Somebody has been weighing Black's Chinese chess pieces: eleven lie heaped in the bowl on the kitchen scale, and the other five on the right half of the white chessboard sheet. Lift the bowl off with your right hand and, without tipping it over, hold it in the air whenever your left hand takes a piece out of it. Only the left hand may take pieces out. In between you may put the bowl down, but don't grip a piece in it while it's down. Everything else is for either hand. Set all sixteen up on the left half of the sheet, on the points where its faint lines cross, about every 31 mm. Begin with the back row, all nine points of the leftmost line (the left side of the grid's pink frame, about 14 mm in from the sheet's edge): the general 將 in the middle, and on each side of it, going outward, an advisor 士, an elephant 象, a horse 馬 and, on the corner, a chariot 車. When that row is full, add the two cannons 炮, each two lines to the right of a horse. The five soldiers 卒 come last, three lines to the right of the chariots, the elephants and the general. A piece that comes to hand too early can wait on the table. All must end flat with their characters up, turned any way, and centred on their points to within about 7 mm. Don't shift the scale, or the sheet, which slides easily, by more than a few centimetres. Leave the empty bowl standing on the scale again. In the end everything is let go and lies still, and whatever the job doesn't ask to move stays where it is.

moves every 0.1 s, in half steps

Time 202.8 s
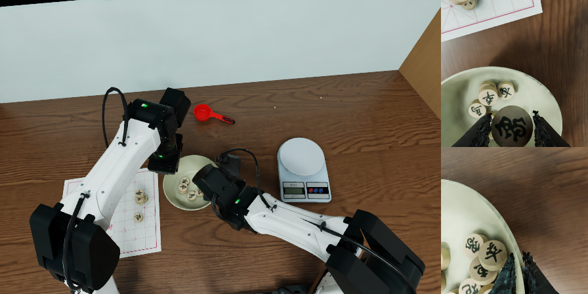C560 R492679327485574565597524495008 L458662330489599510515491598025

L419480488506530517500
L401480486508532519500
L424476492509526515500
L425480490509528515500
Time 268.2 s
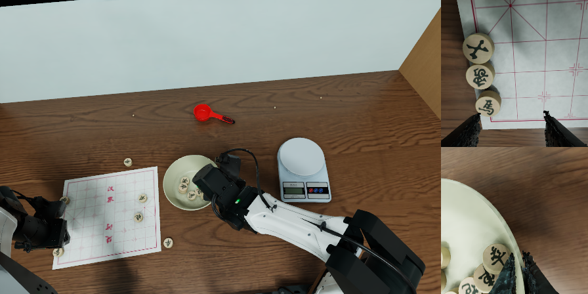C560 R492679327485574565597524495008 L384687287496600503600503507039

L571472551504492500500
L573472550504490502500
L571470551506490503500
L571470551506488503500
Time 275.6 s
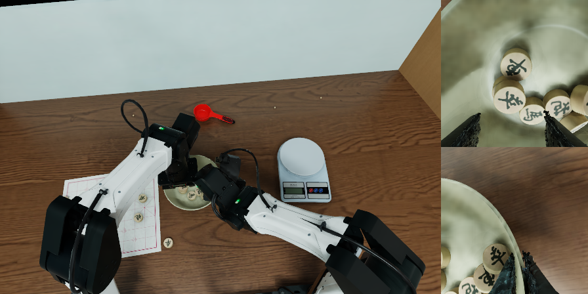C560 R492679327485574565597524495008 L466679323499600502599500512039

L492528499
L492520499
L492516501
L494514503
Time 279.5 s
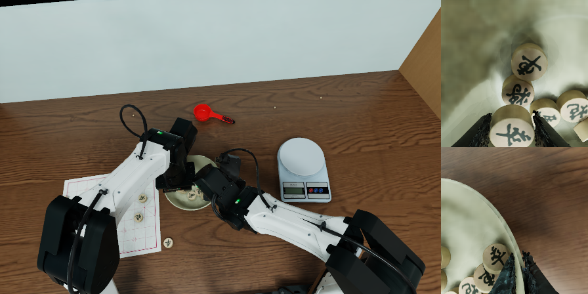C560 R492679327485574565597524495008 L464680321499600501599501511025

L483374547515500493500
L459382568515500495500
L442424581510500497500
L442474579504504498500
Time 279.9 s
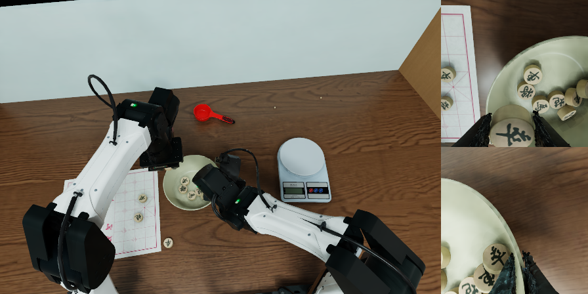C560 R492679327485574565597524495008 L457664331500600507599499515025

L445508569498506500500
L465506545498508500500
L468508543500508500500
L465514549502508498500
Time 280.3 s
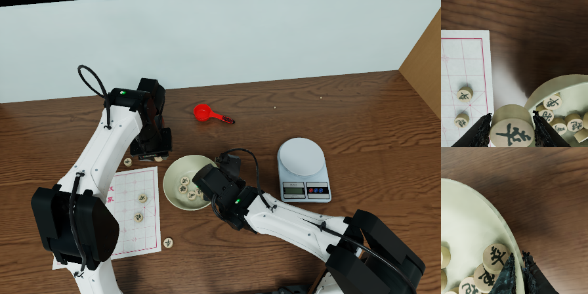C560 R492679327485574565597524495008 L449666339499600505599500514025

L454528560
L466522541
L472528541500506500500
L475532550504506498500
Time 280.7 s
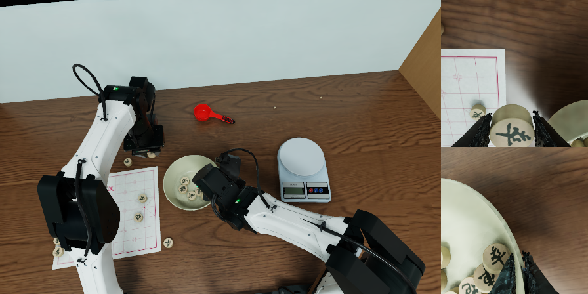C560 R492679327485574565597524495008 L443672345499600503599501513025

L464546559
L470536541
L476540536
L480544540504506498500
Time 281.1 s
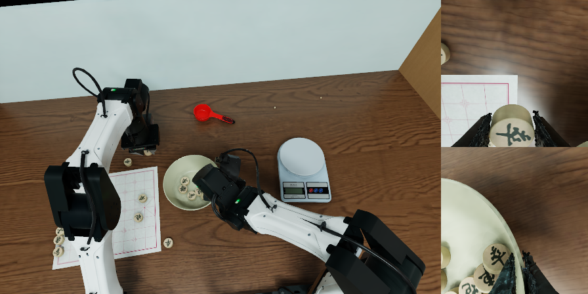C560 R492679327485574565597524495008 L437680351499600503599501513025

L480548540
L481560528
L490556523
L497542514
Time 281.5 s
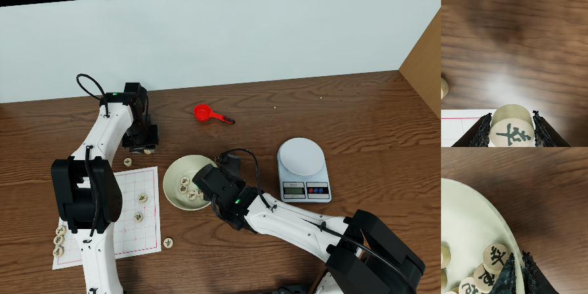C560 R492679327485574565597524495008 L434688356499600505599500512025

L498548498
L499552494494502499500
L499550492
L499544492
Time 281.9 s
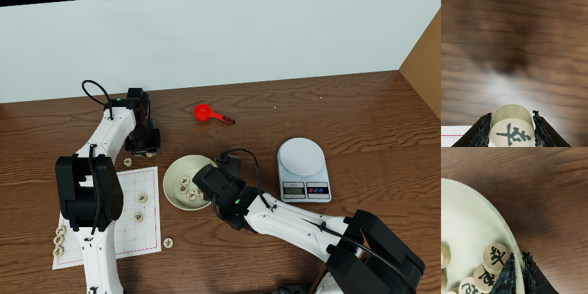C560 R492679327485574565597524495008 L434694356499600505599500512025

L499536494
L498532496
L498532496
L499530494
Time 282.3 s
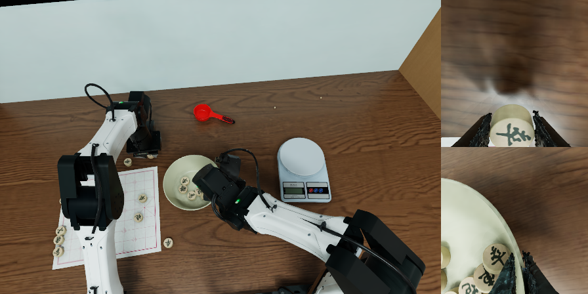C560 R492679327485574565597524495008 L434697356499600505599500512025

L499530492
L499530494
L499526494
L501522494
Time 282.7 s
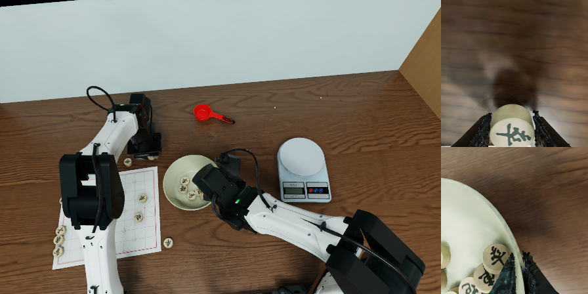C560 R492679327485574565597524495008 L434699356499600505599500512025

L501516494
L501514494
L499514494
L501514494
L500512496
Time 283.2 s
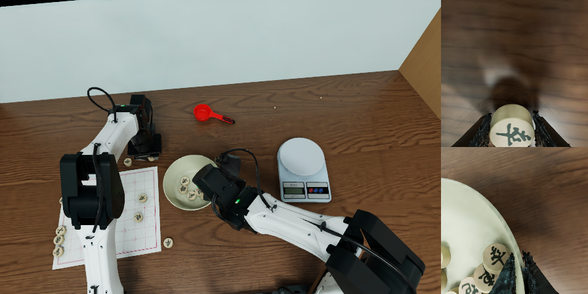C560 R492679327485574565597524495008 L434701355499600504599501512025

L500510498
L500504498
hold
hold
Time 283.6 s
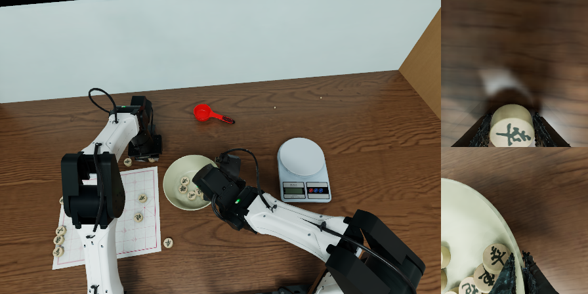C560 R492679327485574565597524495008 L434702355499600503599501511025

hold
hold
L500498502500500500514
L500498502500500500513
L500498502500500500506
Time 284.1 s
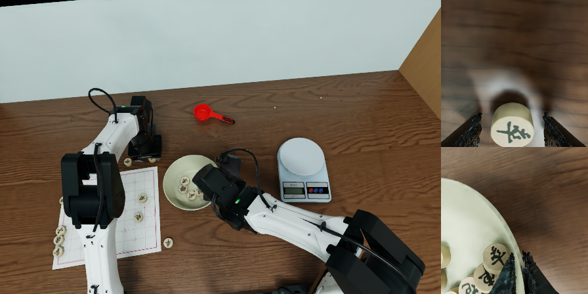C560 R492679327485574565597524495008 L434702355499600503599500511037

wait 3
L499480508506500501500
L501462514512500499500
L500442518516500500500
L500424522520500500500
L500396524520500500500
L500374522518500500500
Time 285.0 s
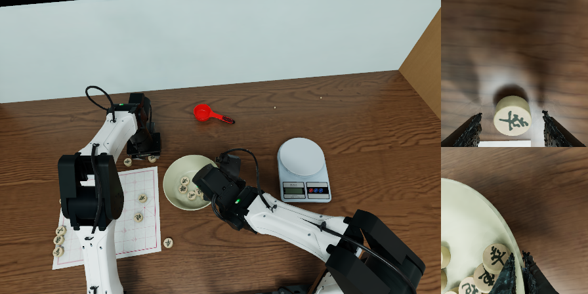C560 R492679327485574565597524495008 L434697356499600504599500511037

L509352511518498500500
L520338502518498500500
L542342478516494500500
L562354462516492500500
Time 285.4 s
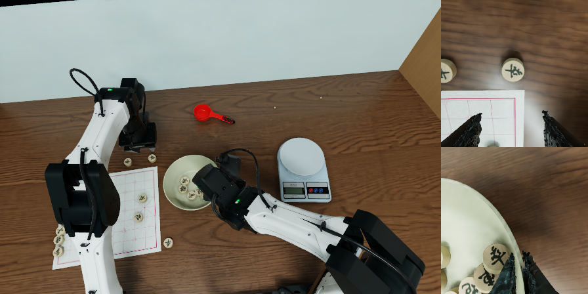C560 R492679327485574565597524495008 L436679352499600504599500513037

L574384447512490499500
L572410443508490501500
L561436436502488500500
L557456431500486502500
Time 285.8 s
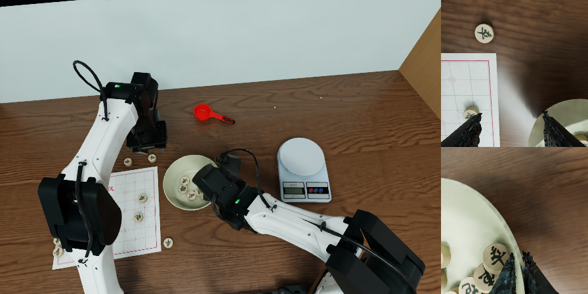C560 R492679327485574565597524495008 L447668344500600506599499515037

L560464428500486500500
L562464426500488500500
L560468426502488500500
L558478423502486500500
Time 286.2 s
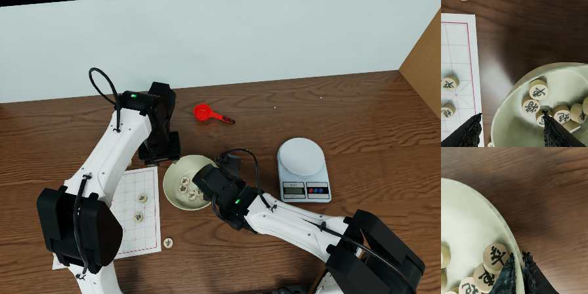C560 R492679327485574565597524495008 L456667334500600502598499517037

L553484429502486500500
L541500448504488500500
L529512467506488501500
L519516474504490500500
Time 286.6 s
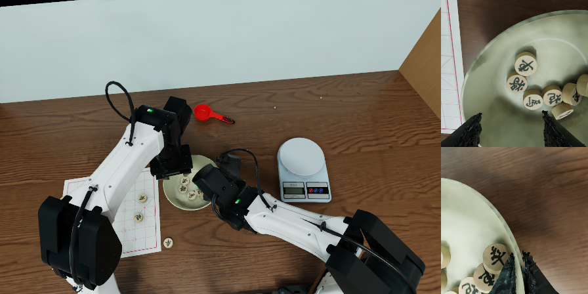C560 R492679327485574565597524495008 L463669326500600500598500521037

L514510477504492500500
L512504485506494501500
L509498489508496499500
L507496491508498499500
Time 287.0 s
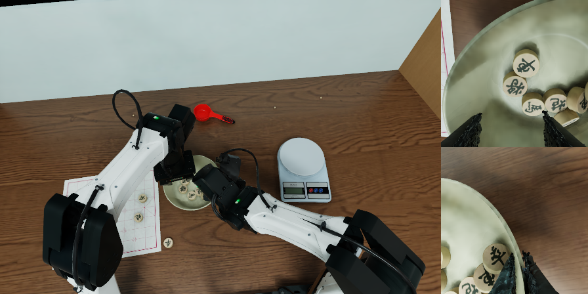C560 R492679327485574565597524495008 L464675324499600498597501524037

L505496490508498499500
L505494492508498499500
L507494493508498499500
L507494495508500501500
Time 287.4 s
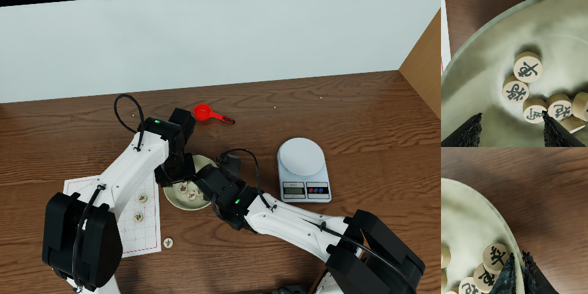C560 R492679327485574565597524495008 L464678323499600499597501524037

L507488493508500501500
L507484493506500501500
L507482495506498501500
L505482494508498499500
L505482494508498499500
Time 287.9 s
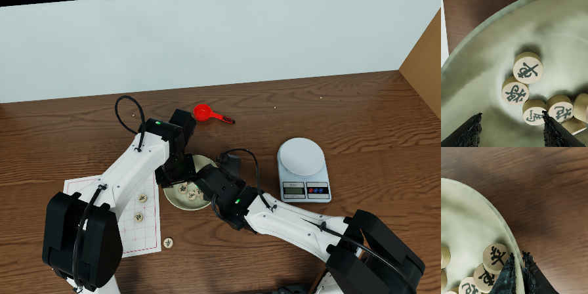C560 R492679327485574565597524495008 L464678323499600499597501524037

L505482494506500501500
L506480497506500501500
L502488498
L498492502
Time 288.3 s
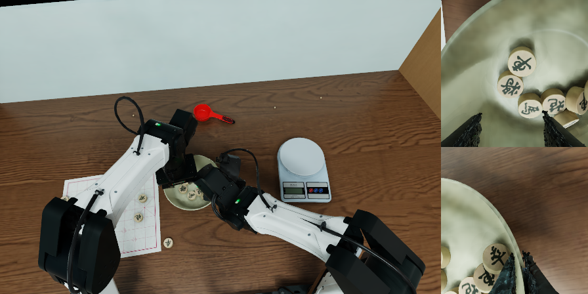C560 R492679327485574565597524495008 L465676323500600502597500524037

L496498500
hold
hold
hold
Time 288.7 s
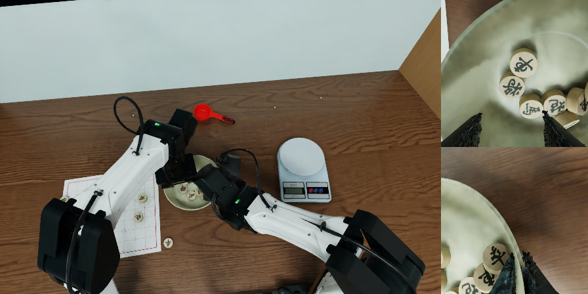C560 R492679327485574565597524495008 L465676323499600502597500524037

hold
hold
L500522498
L500542496
L500538496
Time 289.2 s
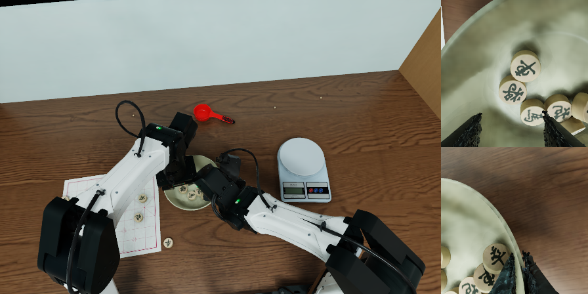C560 R492679327485574565597524495008 L464680322499600502597500524037

L500536496
L502536500
L500534498
L500530498
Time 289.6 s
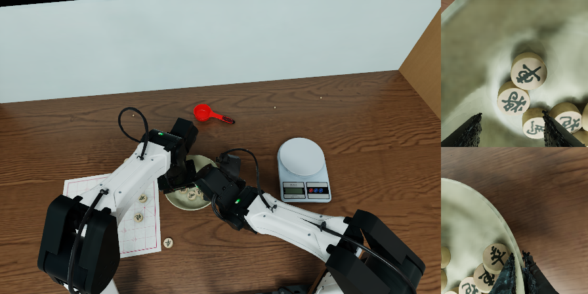C560 R492679327485574565597524495008 L464683322499600503597500524037

L500526500
L502526502
L502528500
L502528500
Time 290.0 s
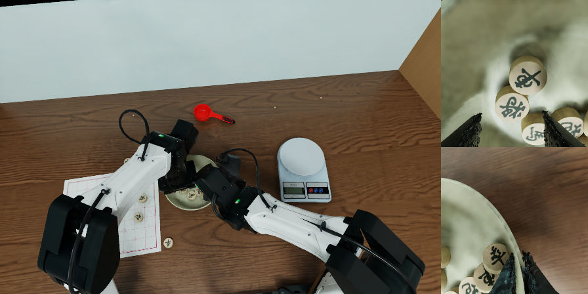C560 R492679327485574565597524495008 L465685322500600504597499524037

L500530498
L500528500
L498528498
L500528500
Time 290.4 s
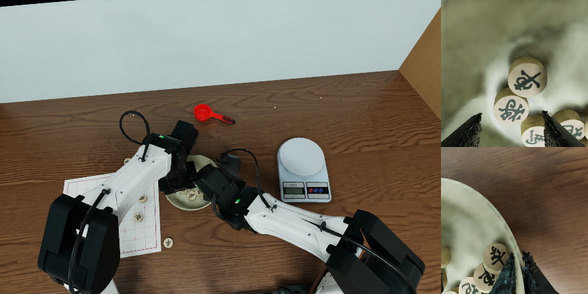C560 R492679327485574565597524495008 L465685322500600504597499524037

L500530498
L500530500
L500530498494500501500
L504530498494500501500
